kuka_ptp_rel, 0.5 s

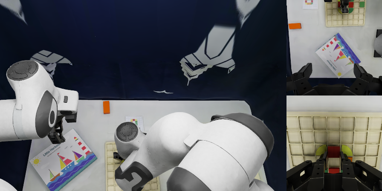R joints 26 6 15 -162 -6 168 1, 269 17 34, 0 1 -100, 2 -100 -1, 24. L joints 1 -41 0 -154 -1 112 46, 321 231 298, -3 -1 -100, -100 1 3, 85. Camera -9 -18 1103, 48 -3 -88, -6 -100 0

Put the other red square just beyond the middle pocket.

R: PTP_REL {A1 0.25, A2 0.82, A3 -0.61, A4 0.16, A5 -1.07, A6 0.62, A7 0.67}
R: GRIP(12.1)
